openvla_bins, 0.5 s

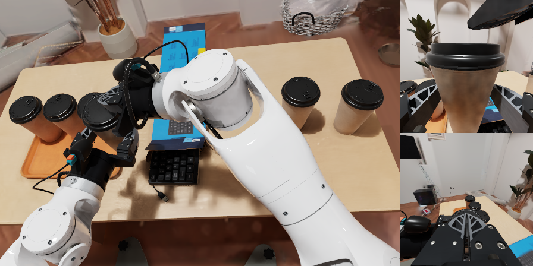R -181 -57 535, -85 -1 53, 30 -83 46, 3. L -184 -20 621, 19 -77 61, 98 9 -19, 75. Camera 703, -13 -52 -84

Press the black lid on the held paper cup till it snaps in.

129 132 137 128 128 128 6 128 128 128 128 128 128 199
